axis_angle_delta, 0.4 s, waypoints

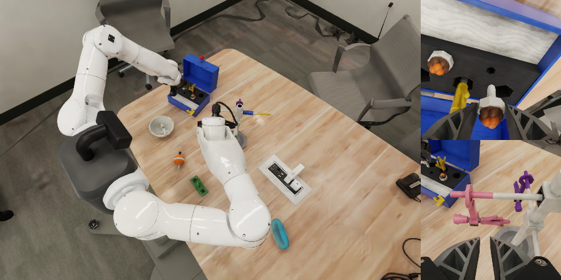R 435 21 268, 48 50 -72, 74 -67 3, 12. L 508 409 116, 41 29 -86, -58 81 0, 26. Camera 44 -447 1146, 31 41 -86, 79 -61 0

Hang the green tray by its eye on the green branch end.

right position: -6.3 -3.9 -6.9; rotation: 0.13 -0.24 0.96 27.1; gripper: 5.0
left position: 0.0 0.0 0.0; rotation: -0.97 0.23 0.10 0.1; gripper: 1.9
